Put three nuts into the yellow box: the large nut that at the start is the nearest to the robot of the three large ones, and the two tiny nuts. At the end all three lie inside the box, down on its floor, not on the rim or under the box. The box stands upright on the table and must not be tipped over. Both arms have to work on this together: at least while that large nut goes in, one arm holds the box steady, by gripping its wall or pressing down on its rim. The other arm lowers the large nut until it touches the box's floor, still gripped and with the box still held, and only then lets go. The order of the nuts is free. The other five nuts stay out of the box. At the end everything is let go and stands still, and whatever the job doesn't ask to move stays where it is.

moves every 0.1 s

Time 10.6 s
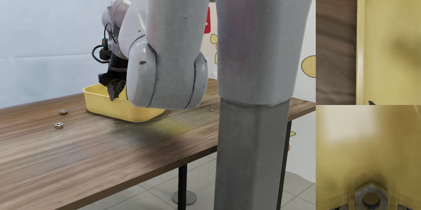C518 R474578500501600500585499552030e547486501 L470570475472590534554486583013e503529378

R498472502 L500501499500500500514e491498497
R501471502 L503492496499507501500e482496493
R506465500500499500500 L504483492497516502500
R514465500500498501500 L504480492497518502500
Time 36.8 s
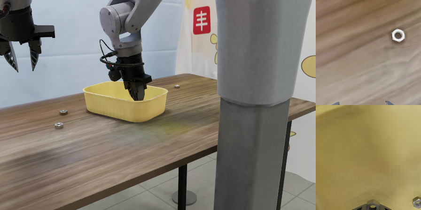C518 R488577484515598511438500578006e527453487 L428540430489591540597500526029e463464334

R499510500
R500508500
R500507501
R499507501
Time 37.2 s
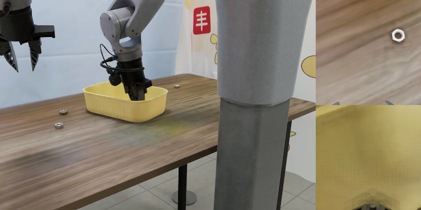C518 R488579484515598511438500578006e527456487 L428540430489591540597500526029e463464334

R499507500
R499506500
R499504500
R499502500
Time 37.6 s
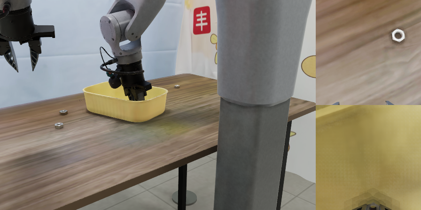C518 R488581484515598512438500578006e527457486 L428540430489591540597500526029e463464334

R500502500
hold
hold
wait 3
R500500500500500500514
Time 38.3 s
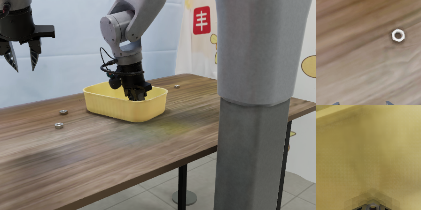C518 R488581484515598512438500578007e527458486 L428540430489591540597500526029e463464334

R500500500500500500513
R500500500500500500509
hold
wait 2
R500479500
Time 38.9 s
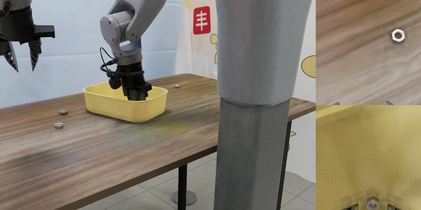C518 R488581484515598512438500578018e527458486 L428540430489591540597500526029e463464334

R500458500
R498445501
R498444502
R498445501
